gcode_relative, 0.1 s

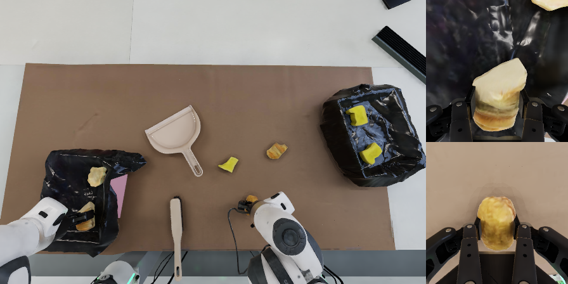R 331 -162 28, 0 0 -100, -19 -98 0, 42. L 308 444 101, -1 0 -100, 26 -97 -1, 50. Camera 474 6 761, 14 -2 -99, 0 -100 2

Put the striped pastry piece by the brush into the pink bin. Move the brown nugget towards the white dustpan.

T1 G91 G1 X0.0 Y0.0 Z0.0 A0.0 B0.0 C0.0 S7.1
T2 G91 G1 X0.0 Y0.0 Z0.0 A0.0 B0.0 C0.0 S16.2
